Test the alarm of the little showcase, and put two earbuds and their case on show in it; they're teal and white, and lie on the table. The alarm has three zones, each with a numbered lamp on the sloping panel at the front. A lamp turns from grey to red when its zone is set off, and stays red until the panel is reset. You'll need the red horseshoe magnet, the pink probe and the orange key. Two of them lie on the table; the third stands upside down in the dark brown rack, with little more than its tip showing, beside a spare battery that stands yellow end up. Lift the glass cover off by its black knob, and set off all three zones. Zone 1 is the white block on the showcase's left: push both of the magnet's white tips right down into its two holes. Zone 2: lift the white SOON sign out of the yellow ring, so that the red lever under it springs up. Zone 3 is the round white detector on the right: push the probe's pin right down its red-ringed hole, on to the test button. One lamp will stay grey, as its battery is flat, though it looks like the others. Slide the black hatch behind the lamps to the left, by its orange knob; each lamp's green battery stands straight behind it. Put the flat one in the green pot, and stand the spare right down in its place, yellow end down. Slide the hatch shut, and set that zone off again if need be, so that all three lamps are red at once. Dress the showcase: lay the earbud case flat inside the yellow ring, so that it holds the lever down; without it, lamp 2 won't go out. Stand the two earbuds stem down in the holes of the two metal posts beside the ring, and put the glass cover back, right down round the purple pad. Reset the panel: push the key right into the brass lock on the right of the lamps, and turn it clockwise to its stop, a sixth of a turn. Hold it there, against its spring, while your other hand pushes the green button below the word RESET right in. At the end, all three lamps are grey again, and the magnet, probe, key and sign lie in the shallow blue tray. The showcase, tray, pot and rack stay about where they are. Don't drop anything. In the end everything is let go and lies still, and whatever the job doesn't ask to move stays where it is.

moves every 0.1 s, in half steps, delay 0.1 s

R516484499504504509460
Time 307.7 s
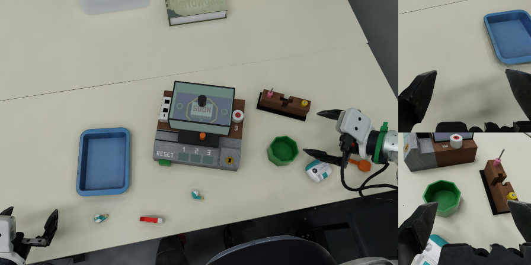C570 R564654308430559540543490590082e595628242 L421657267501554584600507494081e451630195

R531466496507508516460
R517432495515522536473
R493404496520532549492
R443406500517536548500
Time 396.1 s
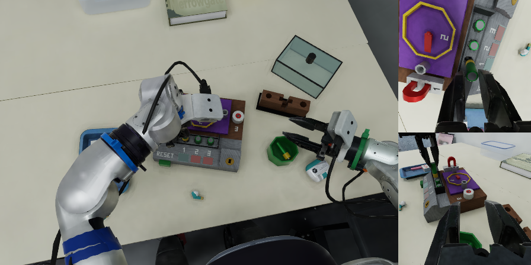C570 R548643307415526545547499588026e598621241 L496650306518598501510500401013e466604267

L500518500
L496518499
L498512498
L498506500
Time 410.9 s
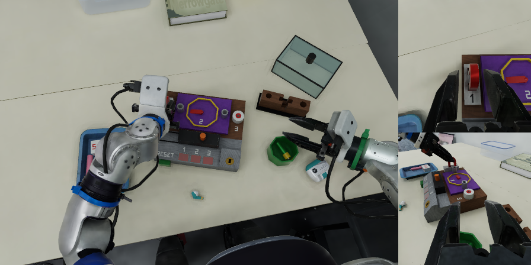C570 R548643307415526545547499588026e598621241 L485652326512564576599500484026e457627254

L504496501
L500498500
hold
hold
L500500500500500500473
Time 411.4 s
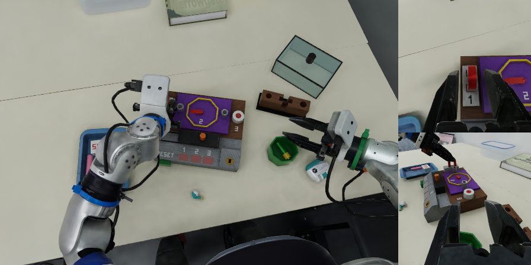C570 R548643307415526545547499588026e598621241 L486652326512563576599500483026e457627255

L500500500500500500473
L498500500500500500486
L500500500500500500492
L500500500500500500492
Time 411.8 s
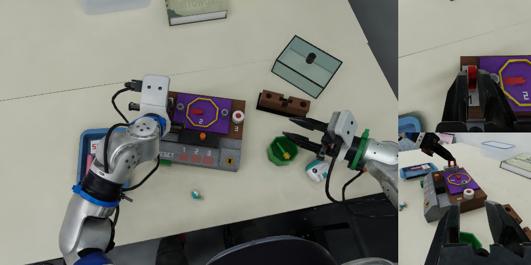C570 R548643307415526545547499588026e598621241 L486652326513563576599500483009e457627255

L498500500500500500492
L498494500
L500486500
L500474500
L500466500
L498464498
L496464497
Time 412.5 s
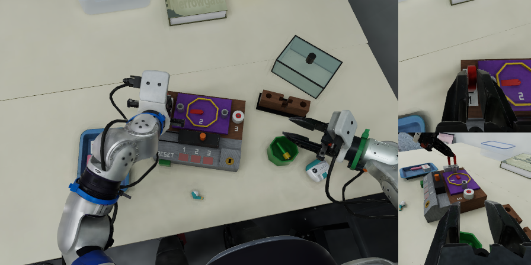C570 R548643307415526545547499588026e598621241 L486648326512563576599501483009e456625255

L479468485507504504491
L460472475513510507491
L432476455521522519491
L420478445525530526491
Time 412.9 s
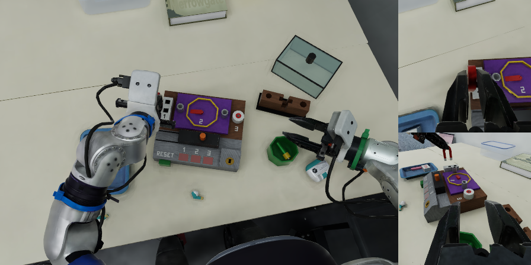C570 R548643307415526545547499588026e598621241 L480643323513561578598505480009e451623251

L415486437529540537492
L429490438531548539491
L438494442529552545492
L448498446527554546492
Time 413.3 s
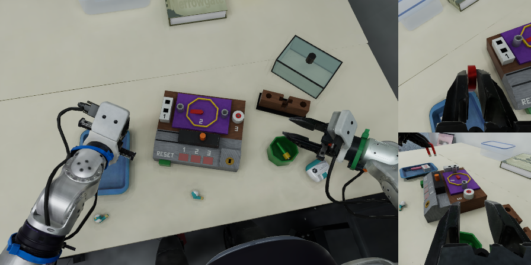C570 R548643307415526545547499588026e598621241 L464644311519554582588528461009e439618232

L456502454525556548492
L456508458525556548492
L455512460522556552492
L456518458519558555492
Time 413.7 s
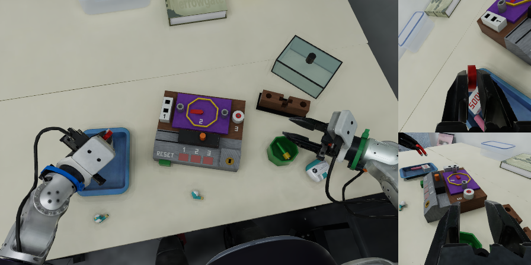C570 R548643307415526545547499588026e598621241 L456646302533550580560555442009e437612221

L459522459517558557492e501514494
L462532457514558558492e503522505
L466538458513560556492
L467540461513560558492
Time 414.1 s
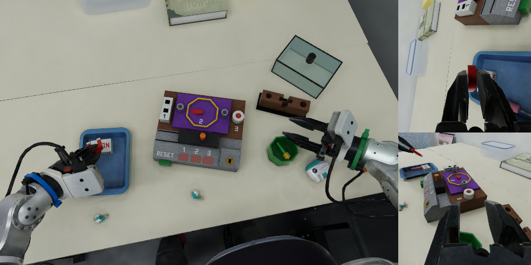C570 R548643307415526545547499588026e598621241 L451650296544553572516575436009e437614220

L477542463509558553492
L481548461506556552492
L490546467503550544492
L494546472500544539492
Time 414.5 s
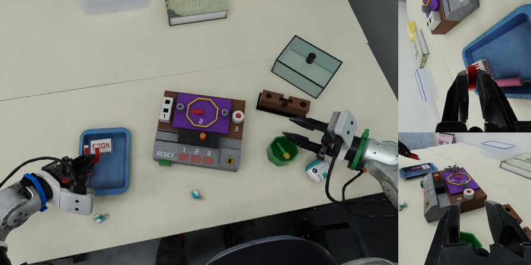C570 R548643307415526545547499588026e598621241 L448655292550562560467578446009e438617227

L496542479498532528492
L497536485498524520492
L496536491498510510492
L495538495
